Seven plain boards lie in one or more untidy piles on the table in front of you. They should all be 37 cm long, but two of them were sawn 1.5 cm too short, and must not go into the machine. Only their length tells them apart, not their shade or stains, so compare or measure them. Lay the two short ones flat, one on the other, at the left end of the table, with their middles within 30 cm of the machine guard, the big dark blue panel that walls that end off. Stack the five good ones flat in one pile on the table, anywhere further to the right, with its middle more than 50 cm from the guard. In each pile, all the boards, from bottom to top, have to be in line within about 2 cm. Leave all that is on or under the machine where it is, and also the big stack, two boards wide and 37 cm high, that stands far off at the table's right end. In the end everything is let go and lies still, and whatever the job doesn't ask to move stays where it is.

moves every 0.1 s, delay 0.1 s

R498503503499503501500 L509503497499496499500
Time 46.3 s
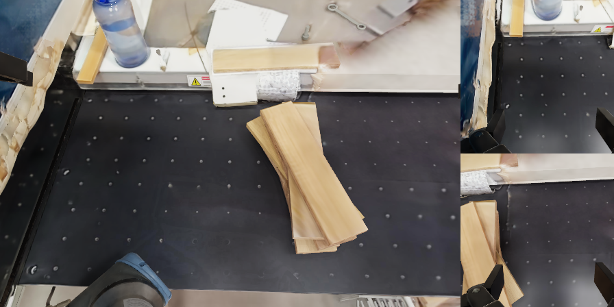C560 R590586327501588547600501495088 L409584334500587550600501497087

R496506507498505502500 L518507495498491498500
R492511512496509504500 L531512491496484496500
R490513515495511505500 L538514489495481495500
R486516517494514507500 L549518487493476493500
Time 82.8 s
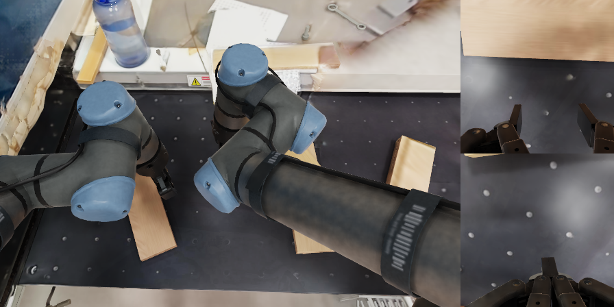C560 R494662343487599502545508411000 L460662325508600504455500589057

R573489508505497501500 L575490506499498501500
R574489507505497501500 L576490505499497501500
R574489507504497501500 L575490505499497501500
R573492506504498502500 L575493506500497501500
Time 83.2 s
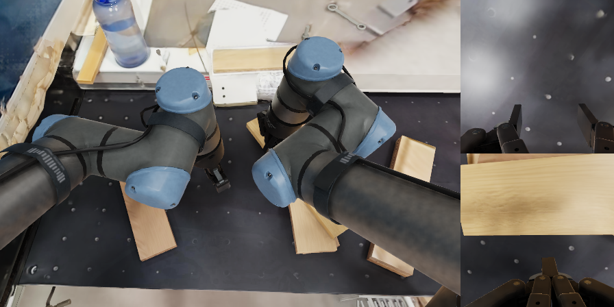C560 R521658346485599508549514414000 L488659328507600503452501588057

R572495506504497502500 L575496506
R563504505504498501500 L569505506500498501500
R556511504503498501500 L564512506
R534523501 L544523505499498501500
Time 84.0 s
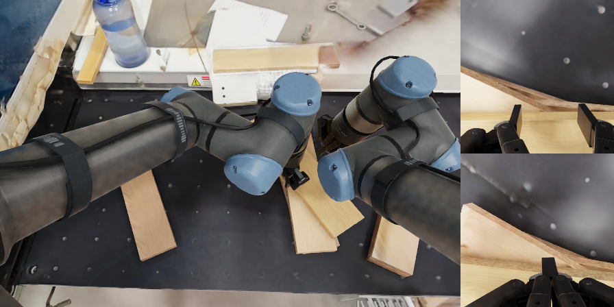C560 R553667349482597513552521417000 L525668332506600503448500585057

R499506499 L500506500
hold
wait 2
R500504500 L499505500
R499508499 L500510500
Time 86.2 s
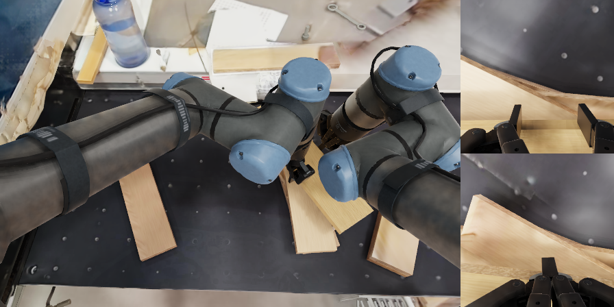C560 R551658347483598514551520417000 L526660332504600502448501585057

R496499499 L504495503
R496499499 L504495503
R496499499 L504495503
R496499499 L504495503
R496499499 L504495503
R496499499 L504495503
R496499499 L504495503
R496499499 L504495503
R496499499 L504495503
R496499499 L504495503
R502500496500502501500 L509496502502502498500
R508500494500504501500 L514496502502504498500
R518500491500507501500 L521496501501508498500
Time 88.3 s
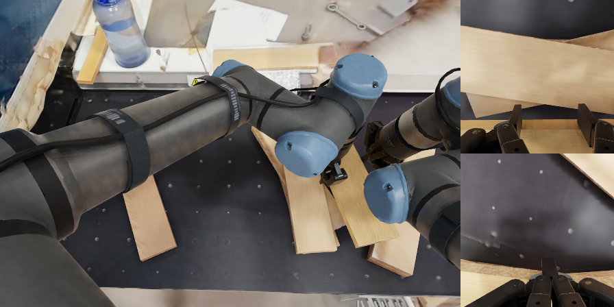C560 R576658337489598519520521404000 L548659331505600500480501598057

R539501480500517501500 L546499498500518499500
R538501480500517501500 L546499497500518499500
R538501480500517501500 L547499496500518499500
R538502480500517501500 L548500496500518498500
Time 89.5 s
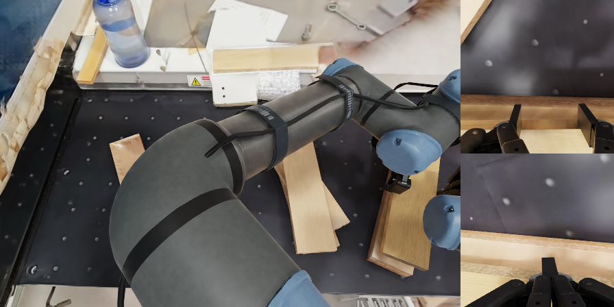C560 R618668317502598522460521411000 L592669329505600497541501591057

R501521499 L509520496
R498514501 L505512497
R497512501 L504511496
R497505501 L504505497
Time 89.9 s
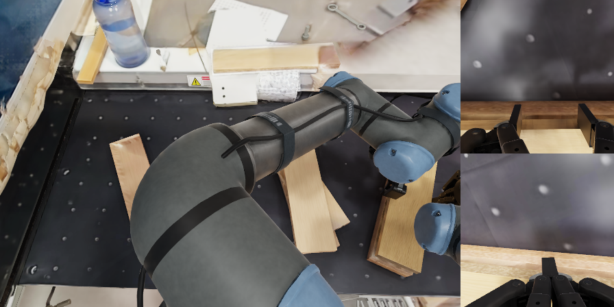C560 R619675316502598522458521411000 L593676329504600497543501590057

R497502501 L504502496
R498499501 L505499497
R498500502 L505499497
R498500502 L505499497
R497499502 L504499497
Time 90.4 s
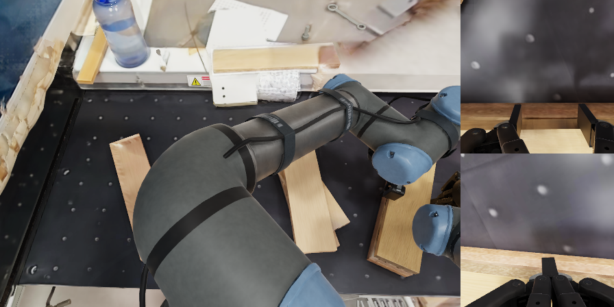C560 R619676316502598521458520411000 L593678329504600497543501590057

R497498502 L504499497
R497498502 L504499497
R497499502 L504499497
R498499502 L504499497
R505493497 L496493502
R513487493 L487488507
R512471494 L482470509500499499500
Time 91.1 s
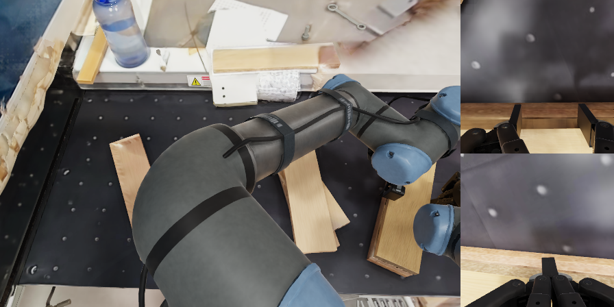C560 R620675316502598522458520411000 L593677329505600497543501590057

R504459498500499500500 L484458507
R479457508501494500500 L468456503500494499500
R460464514501489500500 L450463504500490499500
R440478521500486500500 L431476504500485499500
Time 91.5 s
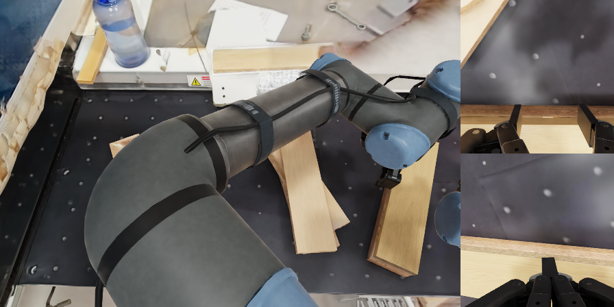C560 R618662316500598522462520410000 L583664331505600497540501592057

R434485523500485499500 L428484504500485500500
R428495524500484499500 L424493503500484500500
R427497525501483500500 L424496503500484500500
R427503524500484500500 L426500503501483499500
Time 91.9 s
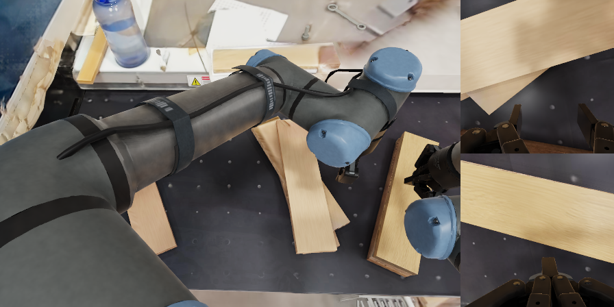C560 R593658324497598522481521404000 L556659332506600498521501598057

R427504525500484500500 L428503502501484499500
R433512521500486500500 L438511502501485500500
R440518519501488500500 L447518502500487500500
R458528512500492500500 L468527502500491500500
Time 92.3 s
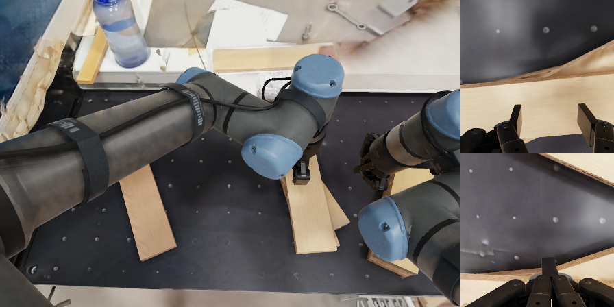C560 R568660332492598521500521402000 L531662332506600500501500600057

R471533507500495500500 L482531502500495499500
R487530502 L498528501
R491524501 L500524501
R498512500 L502513500
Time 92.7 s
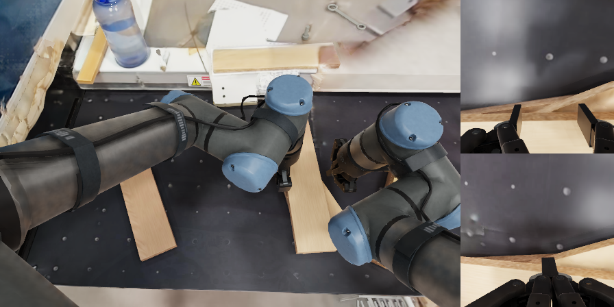C560 R558671335491597521506521402000 L525672333507600500495500600057

R499505500 L501506499
hold
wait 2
R501505500 L501505500
R500509501 L502509501
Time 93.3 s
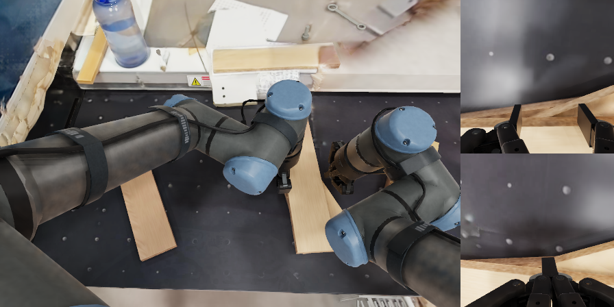C560 R557673335491597521506521402000 L525675333507600500495500600057

R499512500 L503512501
R497510500 L503510500
R494505500 L506505500
R492501501 L508500500
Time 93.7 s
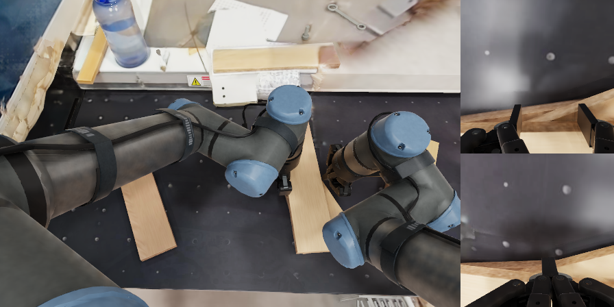C560 R557677335491597521505521402000 L526678333507600500495500600057

R493499500 L507498501
R495499501 L504499501
R495497500 L504497501
R495495500 L505495501
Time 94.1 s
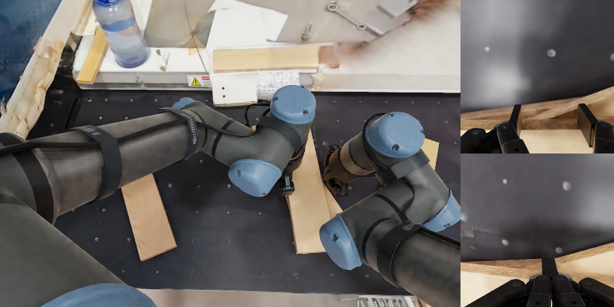C560 R556677335492598521505521402000 L527678333506600500495500600057

R495489500 L505489501
R495484501 L505483501
R495476502 L504474502
R495471502 L504469502
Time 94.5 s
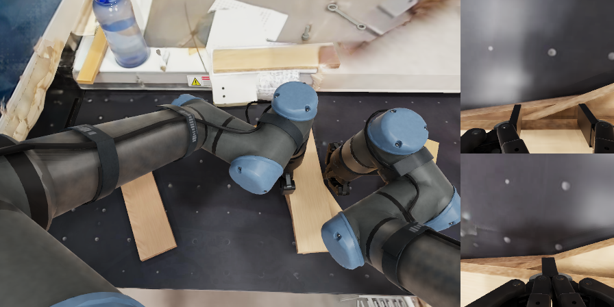C560 R556674335492598520505521402000 L527675333506600499495501600057

R495466501 L504464502
R495464501 L505463501
R495476501 L505474501
R495489501 L504487501
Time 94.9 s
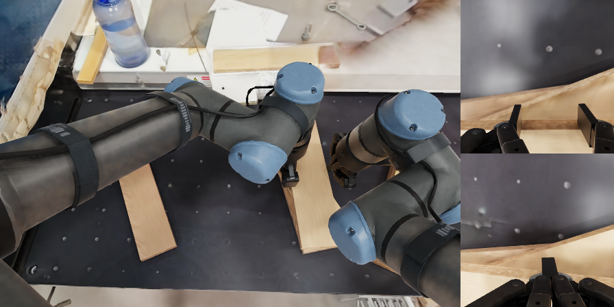C560 R556663335492598520505521402000 L527664333506600500495501600057

R495498501 L504496501
R495498501 L504496501
R495498501 L504496501
R495498501 L504496501
R495498501 L504496501
R495498501 L504496501
R495498501 L504496501
R495498501 L504496501
R495498501 L504497501
R495498501 L504497501
R502497499500501501500 L511496501501502499500
R509497497500502501500 L517495500501503499500
R519496494500505501500 L527495499501506499500
R523496492500506501500 L532495498500507499500
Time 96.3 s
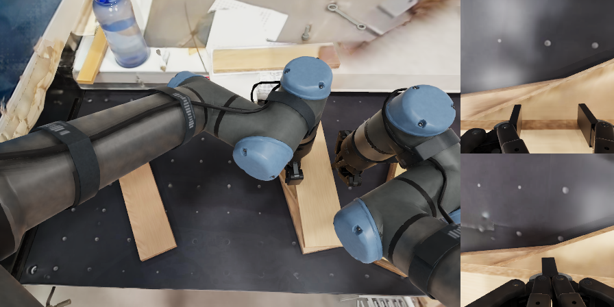C560 R559661334493598521503521402000 L530662333505600500497500600057

R531496490500507501500 L540495497500508499500
R535495489501508501500 L544494497500509499500
R542495487501509502500 L551493496501511498500
R545494486500511502500 L554493496500512498500
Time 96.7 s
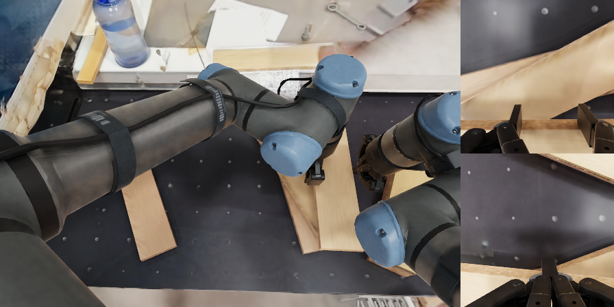C560 R571660330495598522493521403000 L542661332505600499507500600057

R547494486500511501500 L557493495500512499500
R547494486500511501500 L557493495500512499500
R547494486500511501500 L557494495500512499500
R546496486500511502500 L557495494500512499500
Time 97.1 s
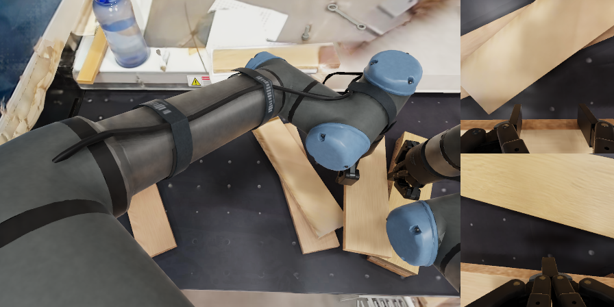C560 R590658325498598522479521405000 L562659331505600499521500598057

R545498487500511501500 L556498494500512499500
R545501487501510501500 L557501494500512499500
R542507488501510501500 L554507494500511499500
R539512490501509501500 L550512494500510499500
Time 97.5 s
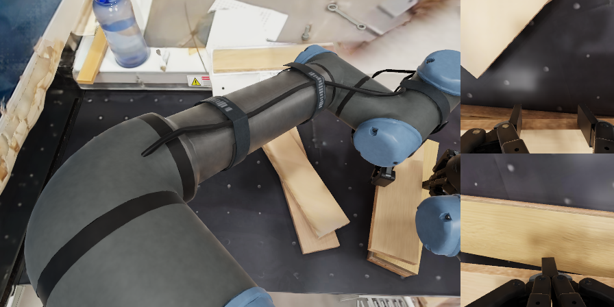C560 R608658320501598522466521408000 L581659330505600498535500594057

R527521492500507501500 L537520494500507499500
R518525495500504501500 L528525495500506499500
R507525499 L515524496500503499500
R502521501 L510520497
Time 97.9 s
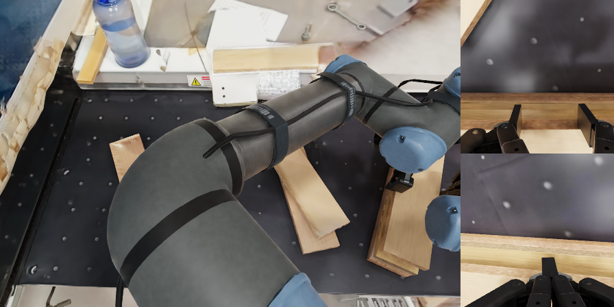C560 R618666317503598522458521412000 L592667329505600497543500590057

R497515502 L505514497
R497512501 L504512496
R497506502 L504506497
R497502502 L504503497
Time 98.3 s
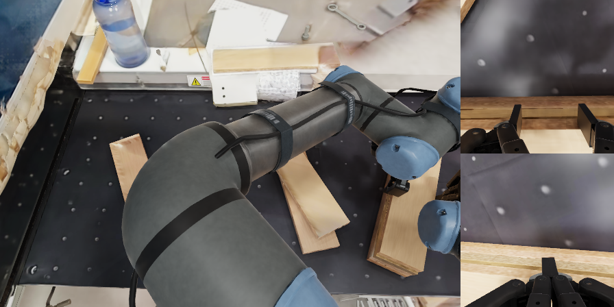C560 R619671316503598521458521412000 L593672329505600498543500590057

R497499502 L504500497
R497499502 L504499497
R497499502 L504499497
R497499502 L504499497
R497499502 L504499497
R497499502 L504499497
R504494498 L496494502
R512489493 L488489507
R512472494 L484472509
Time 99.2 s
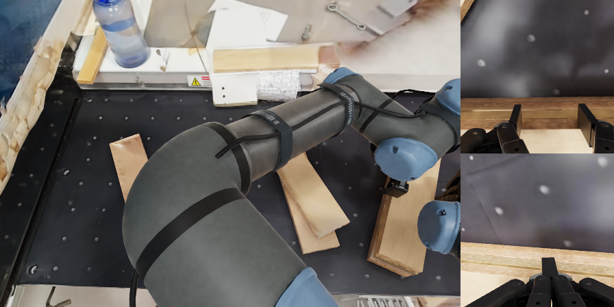C560 R620671316503598522458521412000 L592672329505600497544500590057

R506461497500499500500 L486460508500498499500
R485456509501492500500 L472455505500492499500
R471461517501485500500 L456459506500485500500
R453471526501479501500 L438470505500480500500
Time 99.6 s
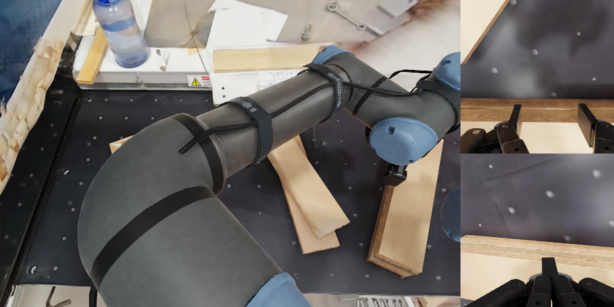C560 R619658316501598522463521410000 L584660331506600497539500592057

R448479529500478501500 L435478505500477500500
R440488532500476500500 L430487504501476500500
R439491534500475500500 L431490504501475500500
R437493534500475500500 L432493503501475500500
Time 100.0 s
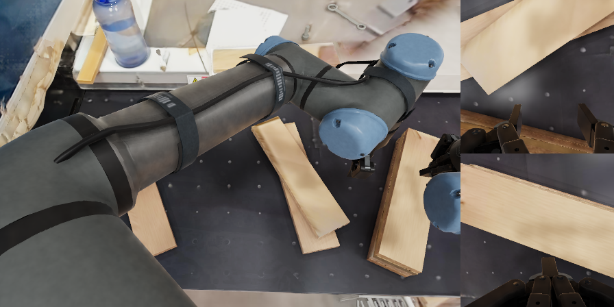C560 R600651327495597522490521403000 L560652332506600499511500599057

R437493533500476501500 L434492503500475500500
R438494531500477500500 L439492503500477500500
R440494530500477500500 L441493503500478500500
R447495527500480500500 L450494503501481500500
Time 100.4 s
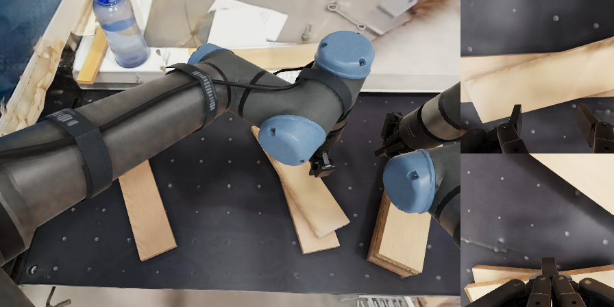C560 R577649338488597519519521404000 L537650332506600501480500598057

R453496523500483501500 L456495502501483500500
R465497517500488500500 L469496502501487500500
R472497514500490500500 L475497502500490500500
R485498508500495500500 L487498502500495500500
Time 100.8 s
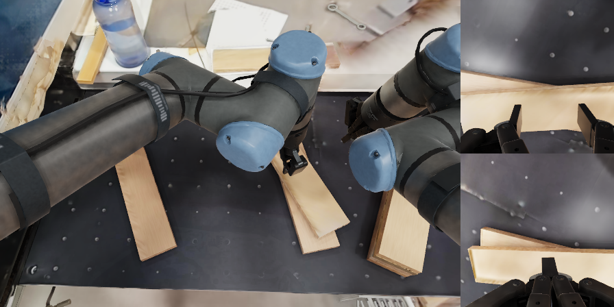C560 R561647346484597516538521410000 L522649333506600503461500592057

R493499504 L493498501
hold
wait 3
R497511501 L502511502
R495523502 L504523502
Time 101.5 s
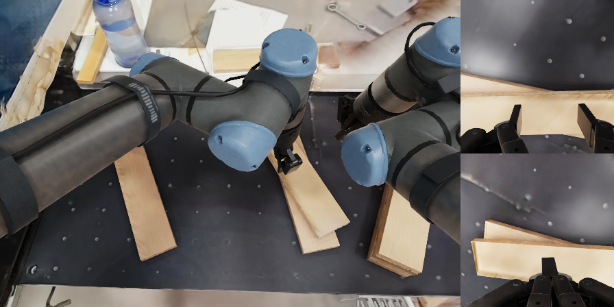C560 R558647348484597516541521411000 L520649333505600503458500591057

R492539502 L506538503
R491544502 L507544503500499500500
R491547501500500499500 L507547503
R492546501 L507546503
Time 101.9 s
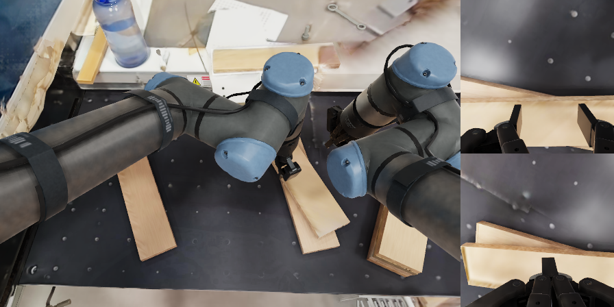C560 R555660349484597516541521411000 L521661334506600503458500591057

R494540500 L505540502
R496535499 L504535501
R498526498 L503526500
R499521498 L503521500
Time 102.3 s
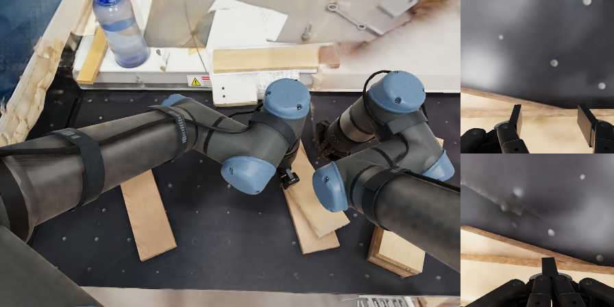C560 R553674349484597516541521411000 L523675335506600503457500590057

R500511499 L501511500
R500505499 L500506499
hold
hold
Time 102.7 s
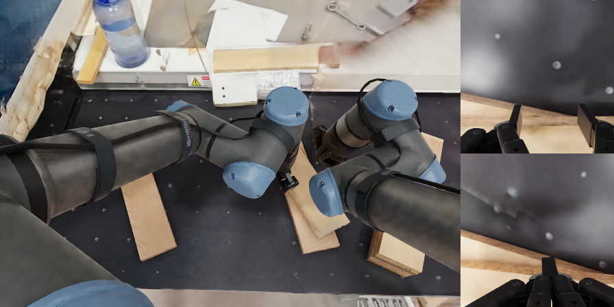C560 R552677349484597516541521411000 L524679335506600503457500590057

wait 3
R501506499 L501506500
R500511499 L501511500
R499513499 L502513500
R497511499 L502511501
R495506498 L505504502
